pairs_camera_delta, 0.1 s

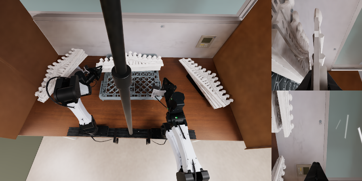R 179 -67 692, -10 -86 50, 0 -51 -86, 0. L -270 -177 884, 54 -73 43, 0 -51 -86, 12. Camera 863, 0 -50 -86

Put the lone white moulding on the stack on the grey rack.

R: position x=+0 y=+0 z=+0 rotation rx=+0.0 ry=-0.1 rz=-0.1 | L: position x=+0 y=+10 z=+18 rotation rx=-1.2 ry=-0.1 rz=+0.2 grip=-12
